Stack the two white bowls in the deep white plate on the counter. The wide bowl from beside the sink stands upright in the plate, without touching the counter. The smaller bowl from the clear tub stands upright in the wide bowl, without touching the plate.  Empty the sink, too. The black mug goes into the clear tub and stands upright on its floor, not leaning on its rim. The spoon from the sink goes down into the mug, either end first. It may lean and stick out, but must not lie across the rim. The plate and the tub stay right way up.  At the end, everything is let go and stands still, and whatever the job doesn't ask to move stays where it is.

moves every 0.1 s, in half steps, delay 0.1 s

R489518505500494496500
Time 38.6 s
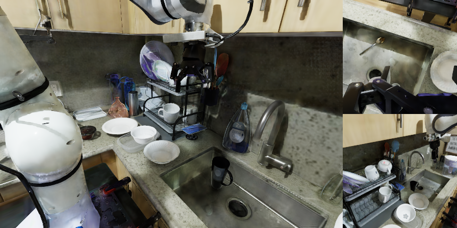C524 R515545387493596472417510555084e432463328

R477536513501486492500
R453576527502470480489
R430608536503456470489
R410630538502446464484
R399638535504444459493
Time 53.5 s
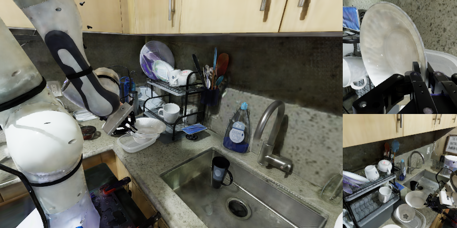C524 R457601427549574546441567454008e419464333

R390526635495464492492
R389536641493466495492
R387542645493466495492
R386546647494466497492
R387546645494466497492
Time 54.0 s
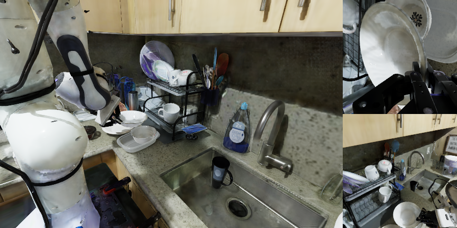C524 R436601446539573556455568443008e427465344

R389546643496466496492
R415540620497474494492
R438534597497480494492
R471526564499488494492
R493516543501494494492
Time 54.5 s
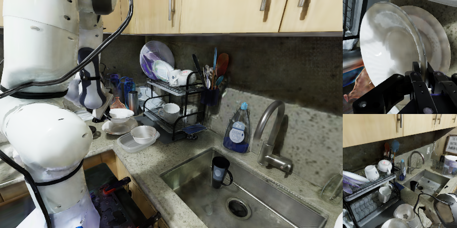C524 R414607467527575560467566432008e441472366

R509508529503498492492
R515502523503500492492
R516500518503500492492
R516500518503500490492
R512500515503500492492
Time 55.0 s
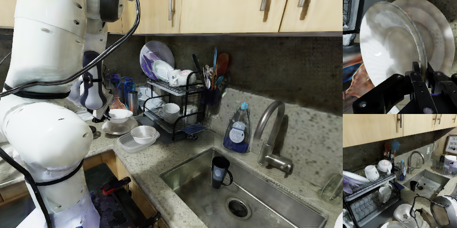C524 R413608470526576560468565432008e443475370

R505502509
R501502506
hold
hold
hold
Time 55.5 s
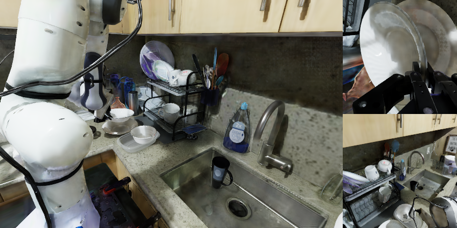C524 R414609472528574561470567432008e444476372

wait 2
R500510500
R500520502
R499548506
R497572510
R495584513
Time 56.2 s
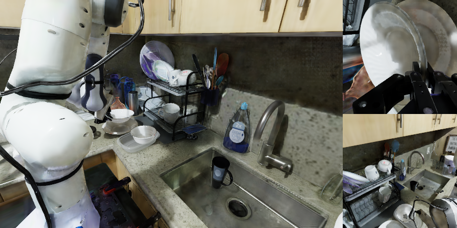C524 R415611472529573562472568432008e445477374

R495588513499504506492
R497572510499504506492
R497552508499504506492
R499534506
R500520504
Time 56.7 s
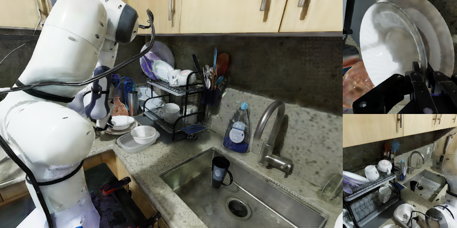C524 R414623474528574561471567432008e449486383

R500514502
R502510500
R502510500
R504508498
R504508498500502502514
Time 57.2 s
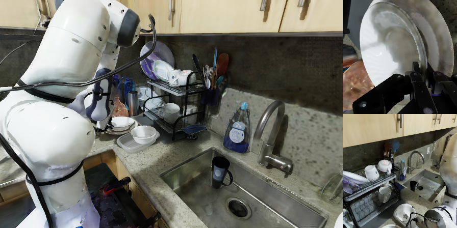C524 R414625475528574561471567432008e450487385

R504506498500502502513
R504506498500502502513
R502506496
R501506494
R500504496
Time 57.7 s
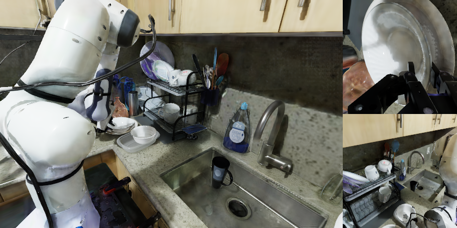C524 R414626475528574561470567432021e450488385

R500502496
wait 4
R494490487
R491476477
R491452453498504502500
R492428430498510502500
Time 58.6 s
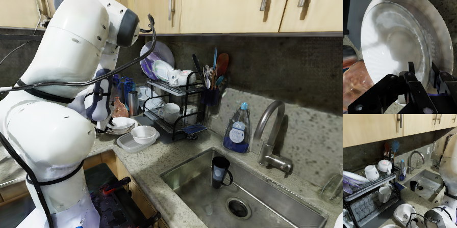C524 R414626475528574561470567432021e449488385

R531424418493532507500
R571426414489550509500
R613440415485566512500
R636454417483576514500
R640464418480576516506
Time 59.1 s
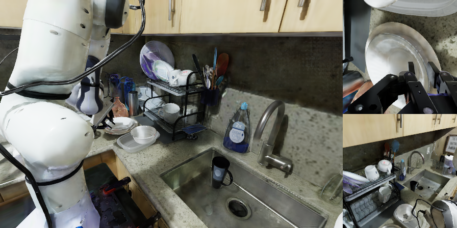C524 R421616463536580547447560440021e445477373

R634472419480576516506
R603478432483558514500
R574484443485544510500
R540490457491524505500
R519496468492510503500
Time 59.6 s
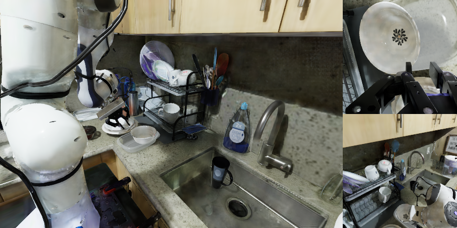C524 R443612453543587523421549464028e444471363

R507498475494502501500
R504500477494500501500
R504500479494500501500
R504498479
R502498484
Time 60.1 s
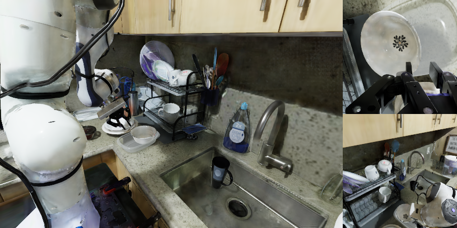C524 R444612451543588520419548466028e444471362

R501496490
R497498494
R498498498
hold
hold
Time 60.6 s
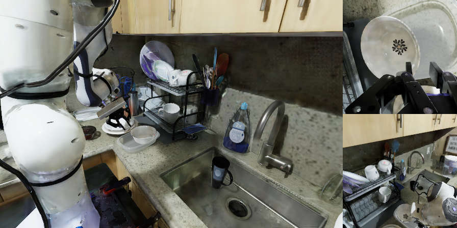C524 R444611449543588519419547464028e443470361

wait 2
R502512504
R507522507
R515546512
R522570516
R524580519
R521580524
R513568525
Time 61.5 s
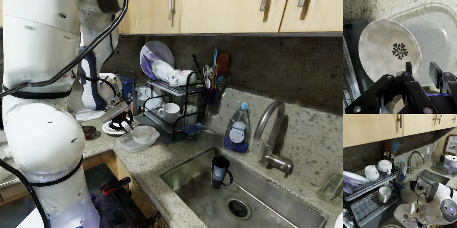C524 R447616449543588519420548463028e447472364

R509556525
R507540523
R506530521
R506522519502502496493
R506518517501502494493
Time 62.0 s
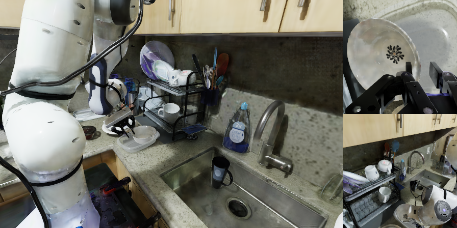C524 R448623450541590518418544463026e453477370

R506516515501502494495
R508516513501502494500
R508516513501502494500
R505516511
R503512508
